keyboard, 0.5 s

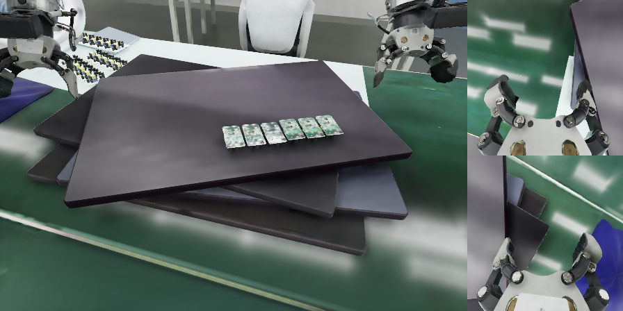R -354 277 435, 4 73 -68, -98 -12 -18, 120. L 358 276 500, 6 74 -67, -99 11 4, 120. Camera 364, 1 68 73, 100 -1 0

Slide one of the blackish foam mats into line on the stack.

R> a1 f2 s13 i1 L> f4 s3 q1 l1
